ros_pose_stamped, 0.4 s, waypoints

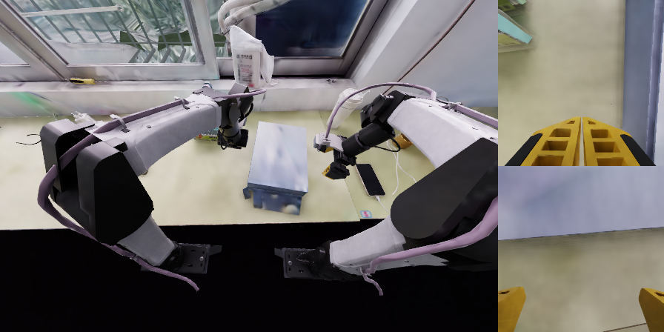R 320 -277 117, 4 33 -94, 98 -21 -3, 94. L 385 54 115, 30 -3 -95, -15 -99 -2, 0. Camera 52 -10 551, 48 2 -88, 4 -100 0
right_pose: {position: {x: 0.3199, y: -0.2765, z: 0.1168}, orientation: {x: -0.767, y: -0.618, z: -0.122, w: 0.119}}
right_gripper: {position: 0.0940}
left_pose: {position: {x: 0.3852, y: 0.0538, z: 0.1147}, orientation: {x: 0.985, y: -0.075, z: 0.153, w: 0.003}}
left_gripper: {position: 0.0000}

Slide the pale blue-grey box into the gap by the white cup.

right_pose: {position: {x: 0.3269, y: -0.2751, z: 0.1106}, orientation: {x: -0.743, y: -0.646, z: -0.122, w: 0.120}}
left_pose: {position: {x: 0.3962, y: 0.0423, z: 0.1134}, orientation: {x: 0.984, y: -0.067, z: 0.164, w: 0.007}}
